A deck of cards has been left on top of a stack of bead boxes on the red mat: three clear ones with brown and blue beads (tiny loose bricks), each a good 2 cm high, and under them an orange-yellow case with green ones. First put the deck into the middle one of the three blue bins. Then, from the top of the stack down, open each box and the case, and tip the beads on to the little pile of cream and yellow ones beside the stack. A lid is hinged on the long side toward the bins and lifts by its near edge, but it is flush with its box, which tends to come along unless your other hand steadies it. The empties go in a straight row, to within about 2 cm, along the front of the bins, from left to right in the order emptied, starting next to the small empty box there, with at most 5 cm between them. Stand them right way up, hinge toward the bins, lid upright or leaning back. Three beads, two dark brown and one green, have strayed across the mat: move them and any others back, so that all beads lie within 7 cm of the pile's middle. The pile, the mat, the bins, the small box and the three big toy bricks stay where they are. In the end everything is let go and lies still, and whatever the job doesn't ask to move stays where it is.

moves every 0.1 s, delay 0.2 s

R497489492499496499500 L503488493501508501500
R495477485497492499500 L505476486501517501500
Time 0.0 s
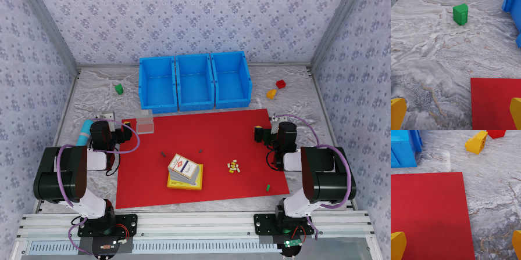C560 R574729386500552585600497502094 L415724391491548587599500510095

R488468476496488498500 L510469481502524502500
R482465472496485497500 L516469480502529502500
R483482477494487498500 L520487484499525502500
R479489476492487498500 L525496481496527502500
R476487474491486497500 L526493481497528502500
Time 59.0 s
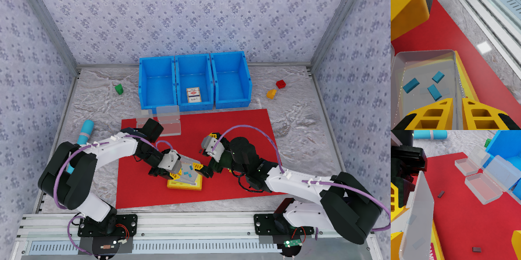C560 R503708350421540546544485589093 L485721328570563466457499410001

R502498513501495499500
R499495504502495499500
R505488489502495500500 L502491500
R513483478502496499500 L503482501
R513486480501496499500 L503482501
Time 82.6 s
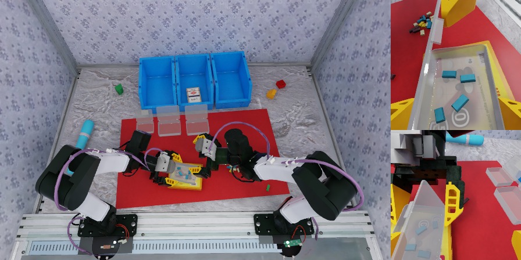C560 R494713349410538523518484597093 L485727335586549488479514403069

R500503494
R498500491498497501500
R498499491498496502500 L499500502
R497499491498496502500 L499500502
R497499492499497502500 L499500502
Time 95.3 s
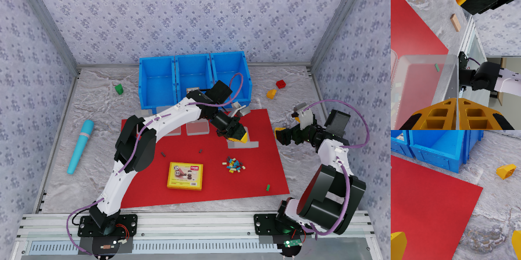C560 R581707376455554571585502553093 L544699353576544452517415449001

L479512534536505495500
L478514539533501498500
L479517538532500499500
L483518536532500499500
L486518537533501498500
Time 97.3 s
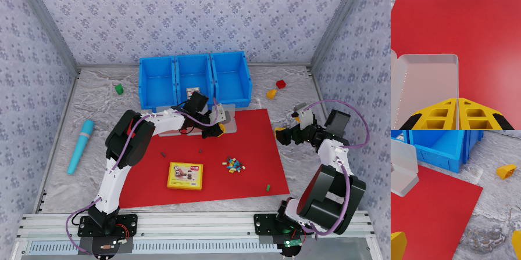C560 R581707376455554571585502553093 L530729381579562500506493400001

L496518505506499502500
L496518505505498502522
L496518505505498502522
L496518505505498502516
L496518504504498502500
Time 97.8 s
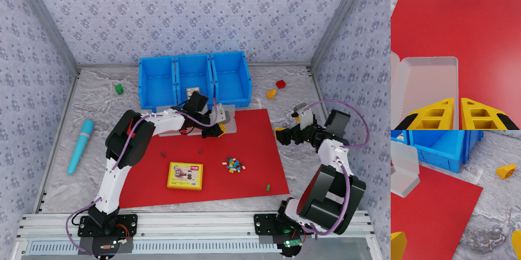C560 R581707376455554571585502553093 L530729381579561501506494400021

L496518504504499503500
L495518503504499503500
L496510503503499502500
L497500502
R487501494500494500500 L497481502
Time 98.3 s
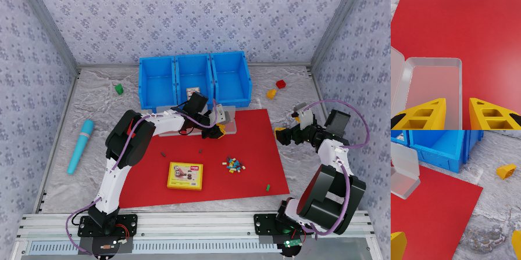C560 R581707376455554571585502553093 L530731382578562503507496400021

R474503488501488501500 L496465502
R469503485502485501500 L495457501
R460503480502481502500 L487452491505498502500
R456505475502479503500 L481448482509497504500
R458505474502481503500 L479454476510497504500
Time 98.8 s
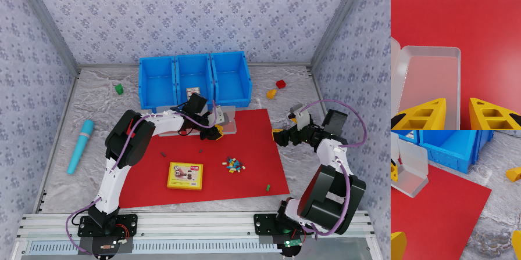C560 R576707375448554566579502561093 L527730381576565503508495400021

R457506472502480503500 L476464471510497506496
R457506471503479504500 L477476466510497508500
R460506473503481504500 L480482465509498508500
R459507471502480504500 L482478465510498508500
R458507470503479504500 L480475466511497507500
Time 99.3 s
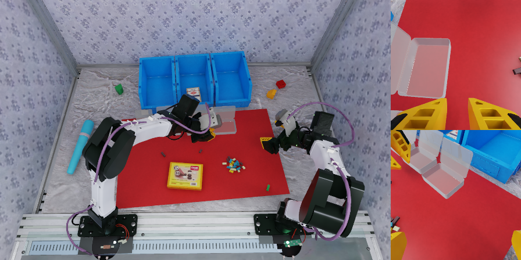C560 R562709368433551553563502578093 L517721371570570513513506401019

R462506472503481504500 L480477469511496507500
R462508471502481504500 L479479466511496507494
R461508470502480504500 L478482466511495508494
R463508472502482504500 L479486468509495508500
R463510471502481504500 L478486467509494508500
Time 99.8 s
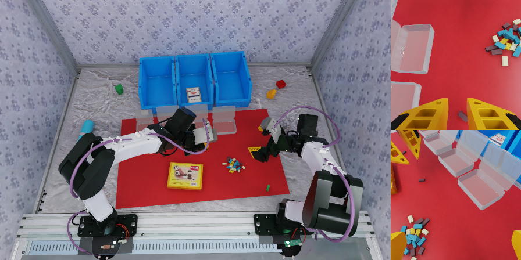C560 R548711361421549537543501590093 L509718358563574524515519403014

R463512471501481504500 L476488466509493508500
R467510476503482504500 L476491467507493508500
R466512477503482505500 L475492466507492508495
R465514477503481505500 L475494466508491508495
R467513478503482505500 L475497468507491508500
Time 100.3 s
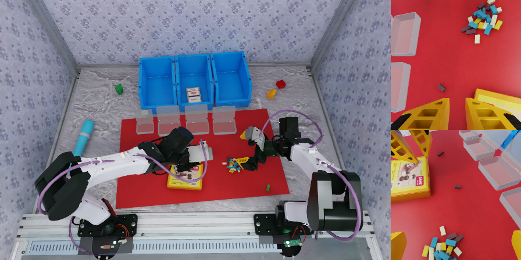C560 R534714352413547518522502598093 L503716345555576534514531406012

R468514479504482505500 L475499467508491508500
R467514480504482505500 L475502468509489508500
R469514481504483505500 L476503470508490507500
R468516481504482505500 L478508472509489507500
R469515484504483505500 L480510477509488507500
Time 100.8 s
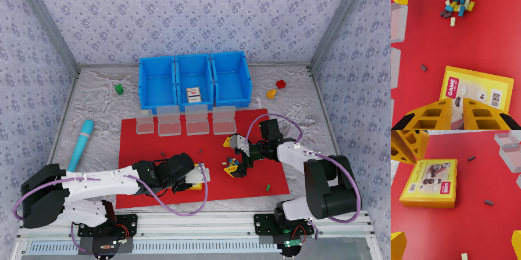C560 R520721345410544496496501600093 L497719328545578543512543410010

R470514485504483505500 L483512478509488506500
R479506492505488506500 L485508488507489505500
R482502498506490506500 L488511496507489505491
R484502499506491506500 L491511500507490504491
R483504497504490505500 L494512498506492504500
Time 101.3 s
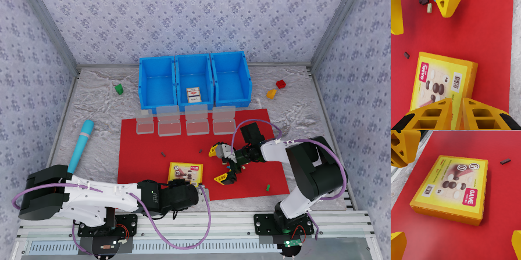C560 R511726341411543482481501598093 L495725320537577551514550415000

R485505495503491505500 L496509498506494503500
R488503495503492505500 L498505499506494501500
R489502495503492505500 L500503499505495500500
R490502495503493505500 L502502499505495499500
R490502495502493505500 L503500499505495498500
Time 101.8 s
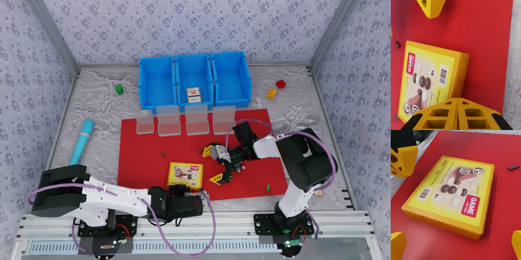C560 R507729341412542477474499596093 L493730319530578555513554417000

R491503494501493504500 L505499499505496498500
R492501495501494504500 L505496500505496497500
R495500495501495504500 L505493501504497496500
R497499493500496503500 L505490501504497496500
R498500493500497503500 L505490501504497496500
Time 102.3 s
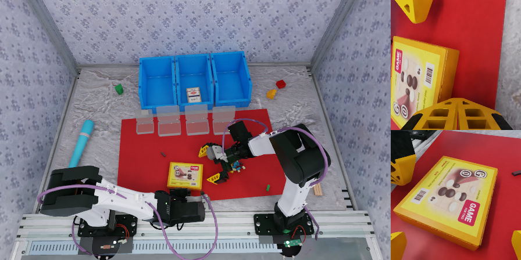C560 R504730341413541473469496595093 L493734318527577557513556418000

R498499493499497502500 L504490501503497496500
R498500493499497502500 L504490501503498497500
R499500494499498502500 L504491501503498497500
R500500495 L504492501502498497500
R500500497 L503493501
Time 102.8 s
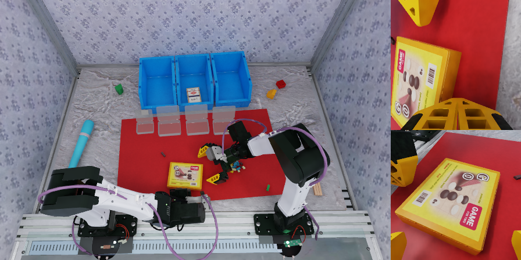C560 R504730340413539471467495594093 L494733318528575559516557420000

R501501498 L501496501
R501502498 L499498500
R501502498
R501502498
R501502498
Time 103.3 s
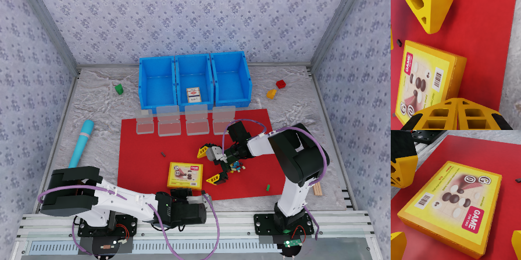C560 R504730340412539471466495594093 L495731319529574560518558420000

hold
hold
hold
hold
hold
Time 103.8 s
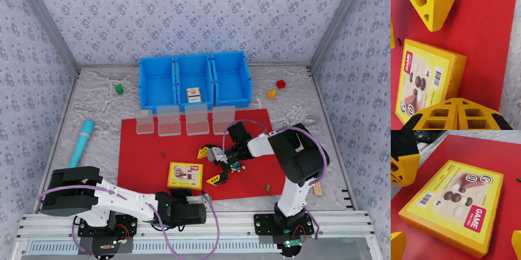C560 R504730340412539471466495594093 L494731319528575561518558420000

hold
hold
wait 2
R497507498 L500505503
R495515496 L499510507
R493516495 L499513509
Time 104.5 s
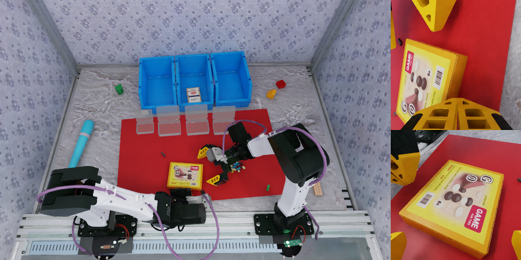C560 R504730339412539471466495594093 L494731319528574560518558420000

R493514497 L499515510
R492506501 L497517510
R492503502 L497518509499502503500
R493503500 L498517508499502503500
R494504499 L499516508498502504500
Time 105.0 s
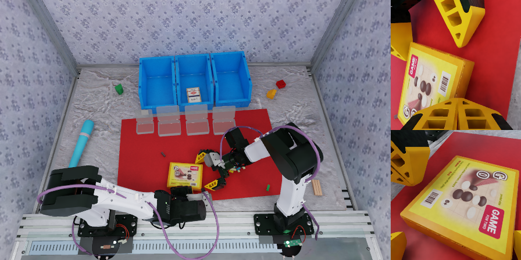C560 R501734336413537469465496594093 L496731321530573561520558421000

R495504498501502498500 L498515509498502504500
R496504497501502498500 L498514511498502504500
R497505497501502498500 L499512509498502504500
R499505498501502497500 L500510506498502504500
R499504501501502497500 L500504503497502503500
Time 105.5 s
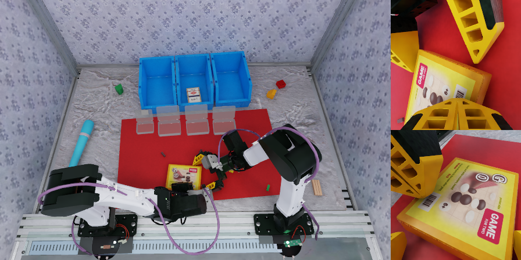C560 R499734334412536469465495593093 L496731325530573562520559421000

R499504501500502497500 L499499502496502503500
R499504501500502497500 L498493503493502503500
R499504503501503497500 L497488503491502503500
R499503505501502498500 L496485503488502502500
R498502507 L495486501486502503500
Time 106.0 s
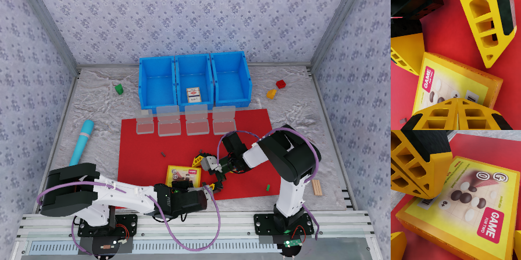C560 R499735333413537469465496594093 L496728326529575559519556419000

R498501509 L494488501484503505500
R499501511 L494489501484503505500
R501500515 L493494495489504505500
R503499520 L492499487495504504500
R510496525499507499500 L490505477503504504500
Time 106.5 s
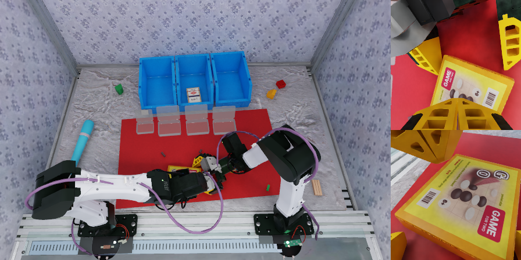C560 R499735333413538469465497594093 L496719328529582549521545413000

R516494526496512499500 L491508473509503502500
R515494519495511499500 L489510479509500502500
R512491510493514500500 L484515491512497502500
R508486506493517502500 L484516499514495501500
R505484507497515503500 L486515501512496500500
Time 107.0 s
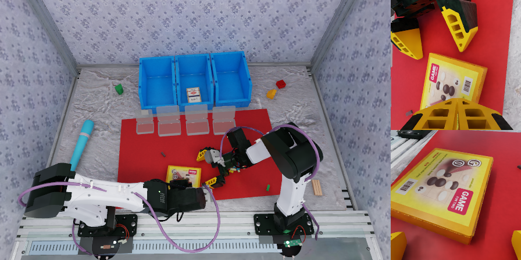C560 R503736339411538476476503597093 L495719318531579553514551415000

R501482511497518503500 L492512505511496498500
R499482513498520503500 L497509510511496496500
R499482512499519503500 L498509509510497497500
R496484512501514503500 L498510507508498498500
R493486511503510504500 L499509507506498499500
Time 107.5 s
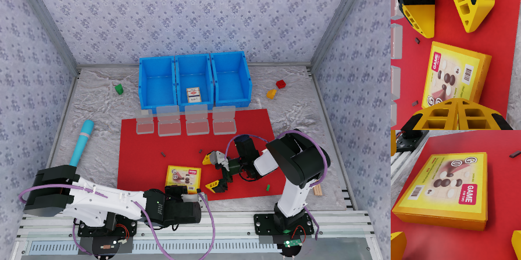C560 R506734335407536489494515599093 L491722319529572563515561423000

R492487509505507504500 L499511507504498500500
R493489506505506504500 L499512506504499500500
R494491508505505503500 L497513506503499501500
R496492509505505502500 L496514505503499502500
R497493511505504502500 L496512505502499503500
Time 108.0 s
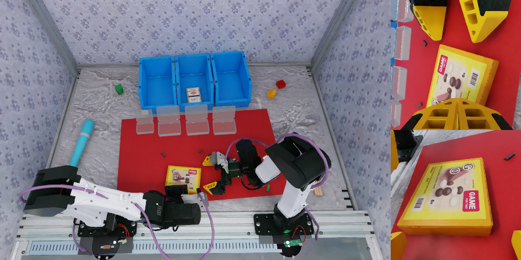C560 R504732334406533494499517599093 L492722320531569566519563425000

R498495510505504501500 L496512504502499503500
R498495510505503501500 L496513504502499503500
R499496509505503501500 L496511504502500503500
R499496508504503501500 L498506503
R499497506503502501500
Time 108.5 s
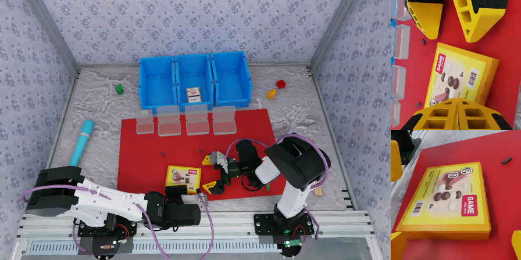C560 R504731335406533496501515599093 L491725320530568567518565426000

R499498504
R500499502
hold
hold
hold
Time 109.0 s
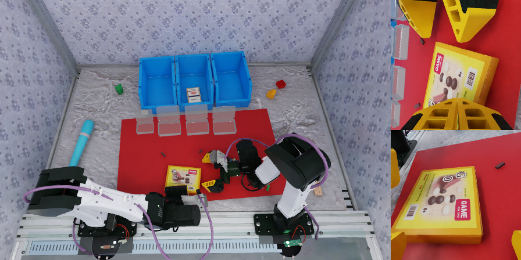C560 R503730337405532499503512599093 L491725320530568567517565426000

R499499499503493499500 L499504495498500501500
R498498498507487498500 L499507490496500501500
R497498497506487498500 L499506491496500501500
R498496494507484499500 L498508489494500500500
R500496490506483499500 L499509487493501500500
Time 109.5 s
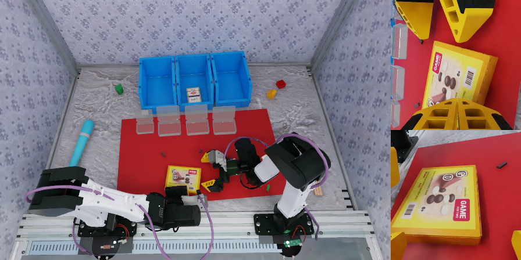C560 R502730338406534495497508600093 L491726320529568567517566426000

R500495490506482499500 L498511485492501500500
R501494490505485500500 L498510486493501501500
R502495489504486500500 L498512487493501501500
R502495489503486500500 L499513488493501501500
R500494491504485501500 L500515489492501501500
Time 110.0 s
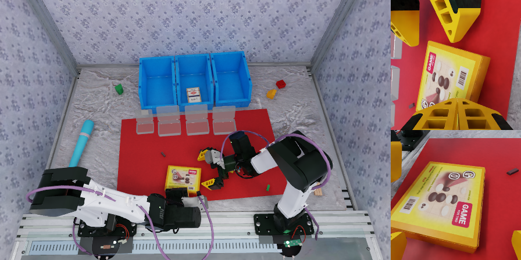C560 R502731337409539484482500598093 L491727318530570565517563425000

R500493492504485501500 L500515489492501501500
R501495490501488501500 L501512490492501500500
R503497488498491501500 L501508491493501499500
R504499488496493501500 L501506492494500498500
R503498490496495501500 L500505493495500498500
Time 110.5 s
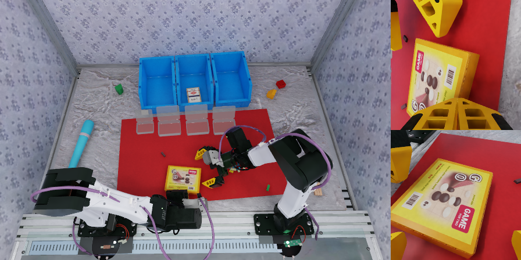C560 R501730338411541478472492596093 L491730317529572563514561422000

R502496492496496502500 L500505493495500498500
R501496493496496502500 L500504493495500499500
R501496494496497502500 L501503494496500499500
R501497496497498501500 L501501495497500499500
R501499497 L501500497
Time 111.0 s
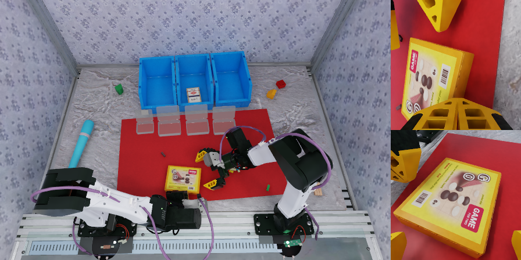C560 R501730336412539474469493595093 L491731316529574561515559421000

L501500498
L500499499
hold
hold
hold
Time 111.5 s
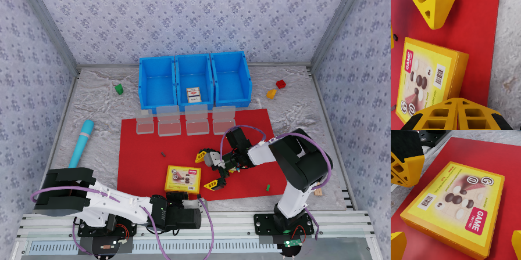C560 R502730335412538472468495595093 L492732315530575559515557419000

hold
R498508500 L501504502
R496516500 L501509504499500500500
R494518498 L501512506
R493515497 L501515509
R492508495 L501513510
R492506493 L502509512
R493506491 L503506512
R494507491 L504505513
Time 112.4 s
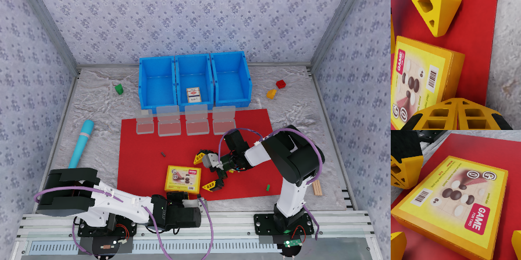C560 R499733335412537471467495594093 L492735317530576558516556419000

R496508491500502498500 L503505514
R497507493501503497500 L503505514
R498507493500503497500 L503503514
R498507491499502497500 L503502513
R499507490498501498500 L503499512
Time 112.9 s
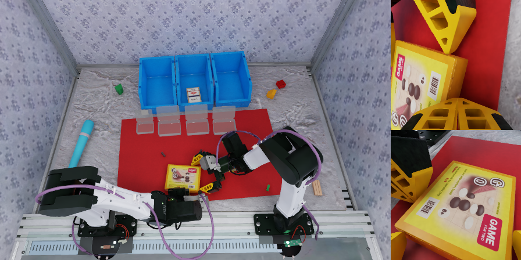C560 R497733334411537473468493595093 L493735319531577557516555418000

R499508489498500498500 L503496511
R500508488498500498500 L504493510502500500500
R500508488498499498500 L504490509501499500500
R500508488498499498500 L504489509
R500508488497499498500 L503485509
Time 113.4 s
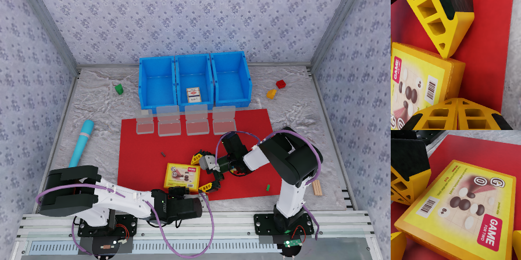C560 R497733334411538475470492595093 L493736320530577556514554417000

R500508489497499498500 L503482510501499499500
R501507489496499497500 L504481511
R502507491496499497500 L505482512502498498500
R503506492495499497500 L506483513503498498500
R503506493495500497500 L507483513504498497500
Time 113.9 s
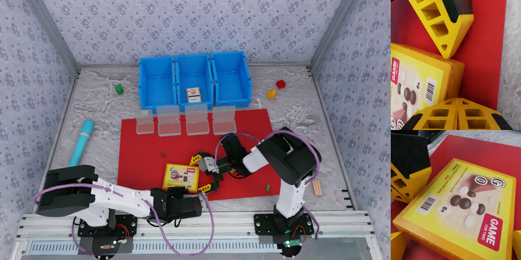C560 R496734334411537475470490595093 L492735319529580552512551415000

R503506493495500497500 L507484514505498497500
R503506493496500497500 L507484514505498497500
R503505494496499497500 L507484513505498497500
R503505494496499497500 L506485513505498496500
R503505493496499497500 L507486513506497496500
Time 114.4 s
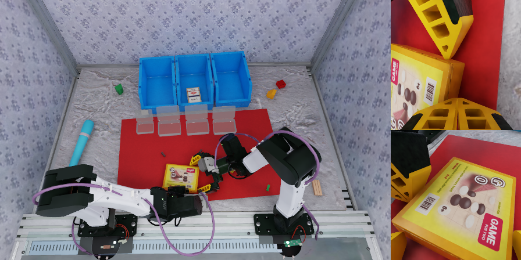C560 R496734334411538476470490595094 L492735319528581551511550414000

R503506493496499497500 L507487513506497496500
R503505493496499497500 L506488512506497496500
R503505493496499498500 L506488512506497496500
R503505493496499498500 L506489512506497496500
R503505493496499497500 L506489512506497496500
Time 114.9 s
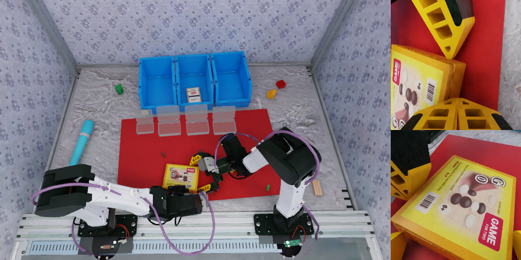C560 R496734334411538476470490595094 L492734319528581551510550414000

R503505493496499497500 L506489512506497496500
R503505493496499498500 L506489512506497496500
R503505493496499498500 L506489512506497496500
R503505493496499498500 L506489512506497496500
R503505493496499497500 L506489512506497496500
R503505493496499497500 L506489512506497496500
R503505493496499498500 L506487514506497496500
R503505492496499498500 L506485516506497496500
R503505492496499497500 L505481517504497496500
R503505491495499498500 L505476516503497496500
R503505491495498498500 L505472515500497496500
R504505490495498498500 L504471515497496497500
R504505492495497498500 L503472515494497498500
R504504494495497498500 L502473515492497499500
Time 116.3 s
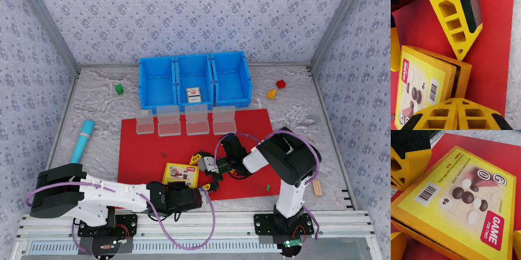C560 R496734335410538478472489595094 L492728320529583547511546412000

R506504500495497498500 L500481506497498499500
R509503505495497498500 L497491496502499500500
R516499513492504499500 L491504480508500502500
R521494521492511500500 L487511472511500503500
R516489525497512502500 L485514472509500503500
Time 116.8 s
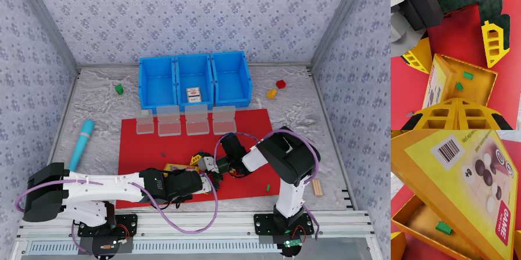C560 R497736332412539472469498595094 L494718324532582548516545412000

R512484525499517503500 L481519482510497503500
R509482523499522502500 L481519489511496502500
R507483524500520502500 L484519490509497502500
R504482526500524502500 L488518495508498500500
R501482526500526502500 L492516499508498499500
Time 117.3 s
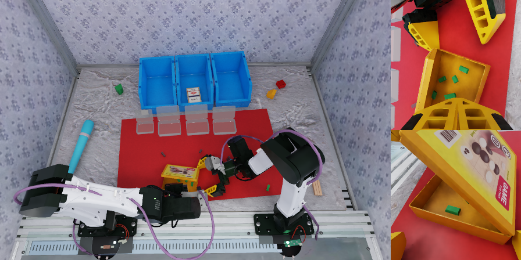C560 R503734331409535479481510598094 L490720317531574560514559420000

R501483525501525502500 L493517498507499500500
R498483526502520503500 L495516496505500500500
R495485525504516503500 L496516496
R495486522504513503500 L495518497
R495487519505511503500 L495518496501501503500
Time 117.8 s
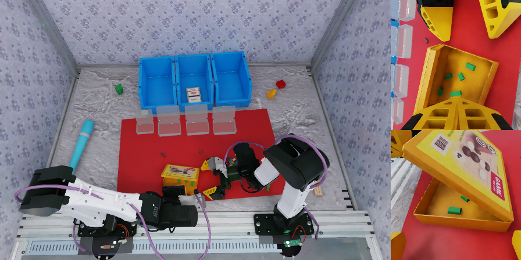C560 R503733330407535490496516599094 L490720319532568567518565426000

R496488519506510504500 L495518496500501504500
R497488519506509504500 L494518496500501504500
R497488521507508503500 L493518495499501504500
R498489522507508503500 L493518495499502505500
R498489522507507503500 L492518495499502505500
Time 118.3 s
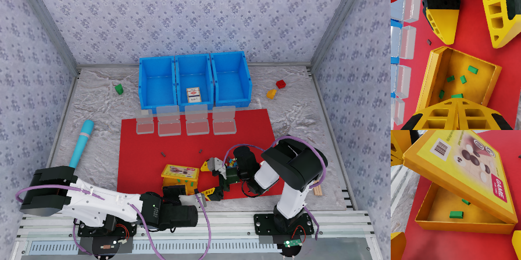C560 R502733329406534493499518598094 L490721320532566568519565427000

R498489522507507503500 L494516495499501504500
R498489521507507503500 L498509495
R498490518508505503500 L501504495
R497490515507503503500 L501501497
R497490511507501503500 L500501498
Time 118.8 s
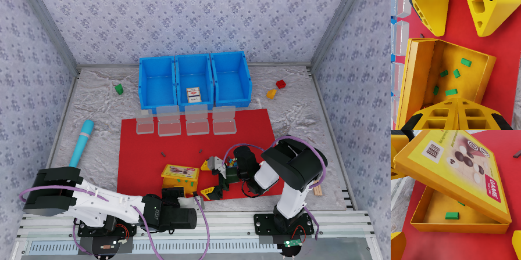C560 R502733331406535497503518598094 L489725319530567568516566427000

R496490507506500503500
R497491504505499503500
R498493502504499502500
R498495501503499502500
R499496500
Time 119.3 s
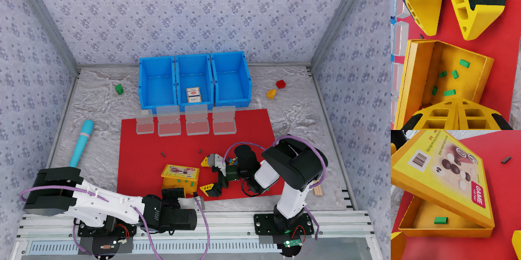C560 R502731334406533500505515599094 L489725318531567567517566427000

R499497500
R499498499
hold
hold
R495499494500501500500 L497489506500503501500
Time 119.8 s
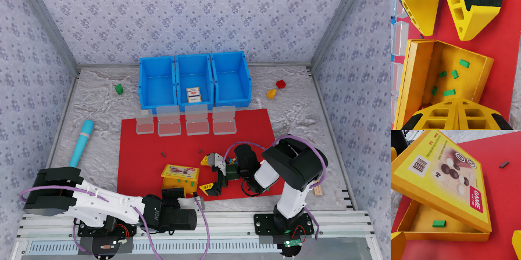C560 R502730334405532501505513599094 L489725318531567567517566427000

R491499490500504500500 L494476512500506501500
R487500492499505500500 L495478512500505501500
R486503495497505499500 L497485510501504501500
R490506500496505498500 L498500506501503505500
R492510503495505498500 L499505506501503505500
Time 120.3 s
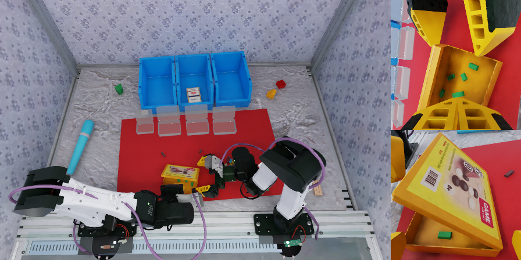C560 R497728332405530502505508600094 L489719320535567565517564425000

R495517503495504498500 L500505507501501504500
R498525502495504497500 L502504508
R500524500495503497500 L505501509
R501518499496503498500 L505498510
R501513499497502498500 L505496510
